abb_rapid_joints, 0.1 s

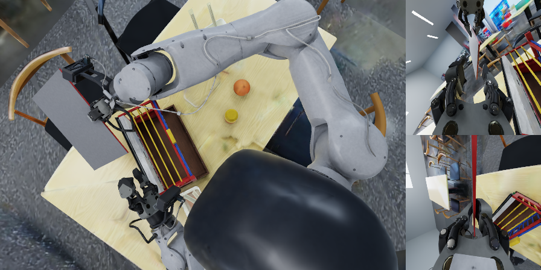R joints 15 -58 -4 -92 61 40 19, 532 23 380, 44 59 -67, 5 -77 -64, 5. L joints 109 -69 -61 -125 133 20 -3, 369 89 324, 92 -32 21, -9 -72 -69, 36. Camera 196 -3 1179, 10 -13 -99, -80 -60 0
T_ROB_R: MoveAbsJ [15.4,-57.5,-3.9,-92.0,60.7,40.1,18.6], vmax, fine, tool0;
T_ROB_R: g_MoveTo 5.3;
T_ROB_L: MoveAbsJ [108.8,-68.7,-61.2,-125.2,133.1,20.3,-2.9], vmax, fine, tool0;
T_ROB_L: g_MoveTo 35.9;

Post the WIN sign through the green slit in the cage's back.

T_ROB_R: MoveAbsJ [14.3,-57.8,-2.6,-91.6,63.3,41.8,16.7], vmax, fine, tool0;
T_ROB_R: g_MoveTo 0.0;
T_ROB_L: MoveAbsJ [106.5,-69.4,-61.0,-123.9,132.3,19.9,-1.7], vmax, fine, tool0;
T_ROB_L: g_MoveTo 36.1;
